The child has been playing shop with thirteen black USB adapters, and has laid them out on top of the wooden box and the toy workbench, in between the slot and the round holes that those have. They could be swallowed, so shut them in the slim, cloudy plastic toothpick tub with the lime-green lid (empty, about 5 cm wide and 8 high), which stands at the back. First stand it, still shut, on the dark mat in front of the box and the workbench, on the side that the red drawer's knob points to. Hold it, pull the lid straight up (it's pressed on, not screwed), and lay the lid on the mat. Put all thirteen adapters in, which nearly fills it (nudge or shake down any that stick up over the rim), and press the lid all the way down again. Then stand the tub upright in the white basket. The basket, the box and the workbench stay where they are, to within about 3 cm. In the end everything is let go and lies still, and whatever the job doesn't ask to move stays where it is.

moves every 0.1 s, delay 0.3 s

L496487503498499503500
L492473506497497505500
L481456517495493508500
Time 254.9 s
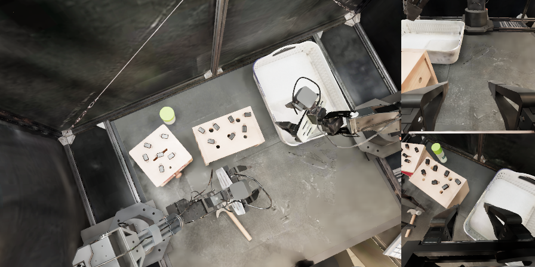C580 R565722305441575529555511583060 L545735259584537539458500591060

L470448528494490511500
L455461540492485512500
L446477546491481512500
L443488549491479511500
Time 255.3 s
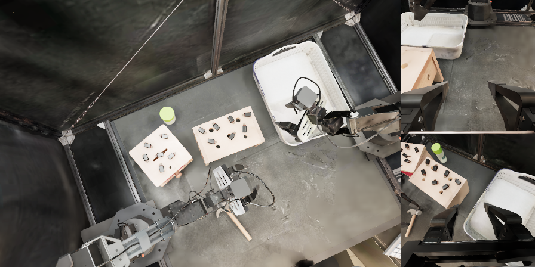C580 R565722305441575529555511583060 L541729261578548540454501589060

L442490549491479511500
L441490549490478510500
L441490549489478509500
L441491549488478509500
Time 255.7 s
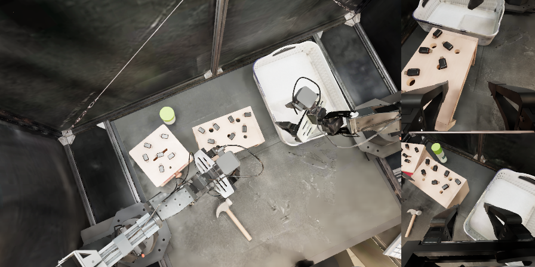C580 R565722305441575529555511583060 L522724275559566547436502577060

L441494548487478509500
L440495548486478508500
L440495548486478507500
L444500545487480505500
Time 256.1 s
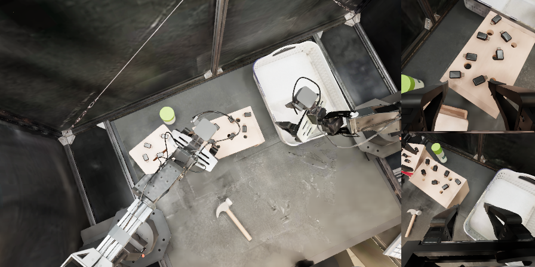C580 R565722305441575529555511583060 L501724290536580548418503557060

L449505541487483505500
L461514531489487504500
L472520524490491503500
L482521518493494502500
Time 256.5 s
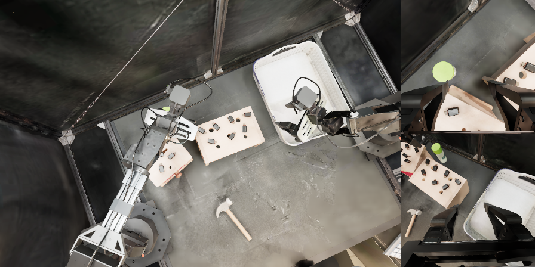C580 R565722305441575529555511583060 L481726305517591538406503535060

L486519514495496501500
L492508511498497500500
L495499508
L498493507
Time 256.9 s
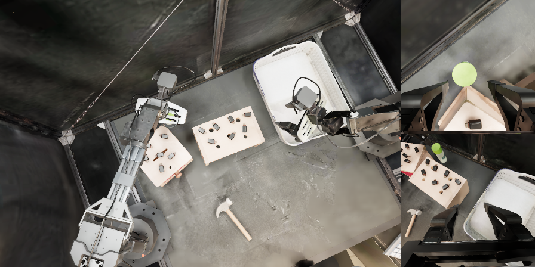C580 R565722305441575529555511583060 L472735311510596527403503524060

L497492507
L497492507
L497492506
L498493505
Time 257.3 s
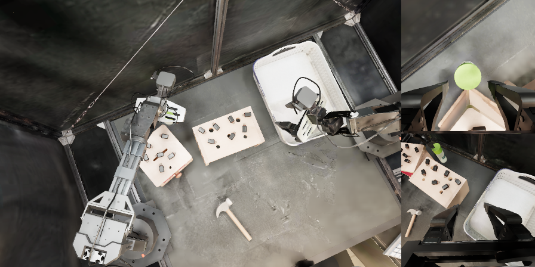C580 R565722305441575529555511583060 L471738312509597524403504523060

L499495503
L500496502
L500497500
L500498500
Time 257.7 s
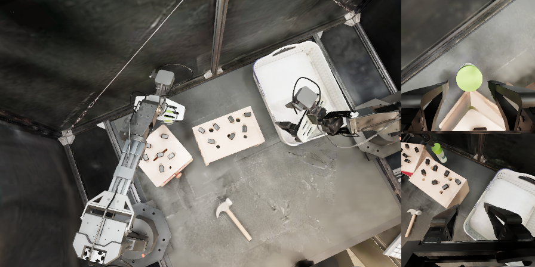C580 R565722305441575529555511583060 L470737313509596525403504522060

hold
L502507499501501501500
L504515498502502502500
L504523497
L505528495
L504528496
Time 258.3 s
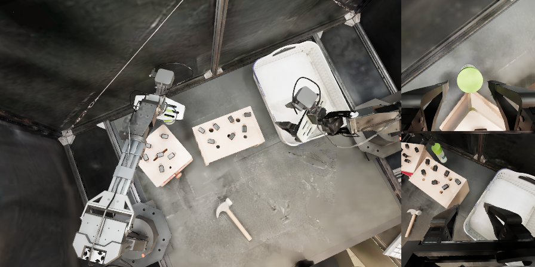C580 R565722305441575529555511583060 L470737314509596527403503523060

L502528497499500501500
L502521496
L502514495
L502511494
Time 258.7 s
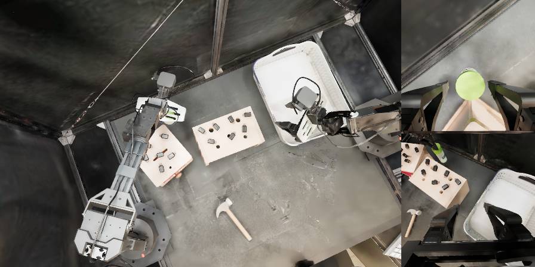C580 R565722305441575529555511583060 L471743315509595530403501523060

L502510494
L502509494
L502509494497501501500
L503506496
